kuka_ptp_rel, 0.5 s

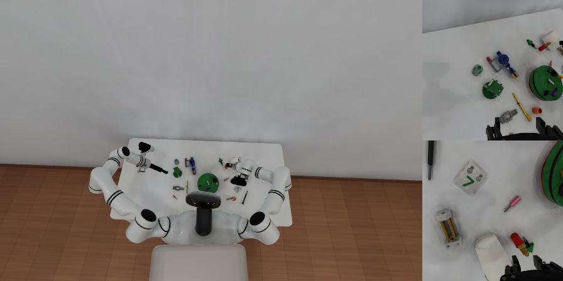R joints 57 80 -158 -79 54 36 -98, 458 -163 104, 44 17 -88, 6 97 21, 30. L joints -50 -51 156 65 -141 -57 37, 371 270 205, 10 -45 -89, -47 -81 36, 62. Camera -149 -22 1473, 50 0 -86, 1 -100 1

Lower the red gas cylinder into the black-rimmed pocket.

R: PTP_REL {A1 0.46, A2 4.98, A3 -0.05, A4 2.70, A5 -7.35, A6 2.12, A7 -9.22}
R: GRIP(29.5)
